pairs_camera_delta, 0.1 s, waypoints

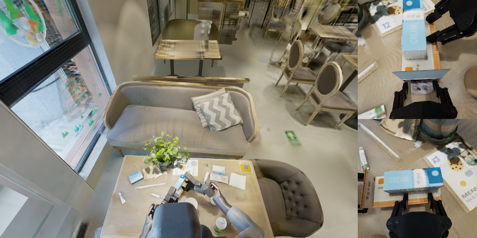R 46 514 1286, -58 17 80, 59 -59 55, 45. L -43 603 1259, 36 7 93, 86 37 -36, 56. Camera 1356, 0 -69 -73

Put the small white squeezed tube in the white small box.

R: position x=+1 y=+4 z=+2 rotation rx=-0.4 ry=+0.6 rz=-0.2 grip=-1 | L: position x=+0 y=+0 z=+0 rotation rx=-0.2 ry=-0.1 rz=+0.0 grip=+1
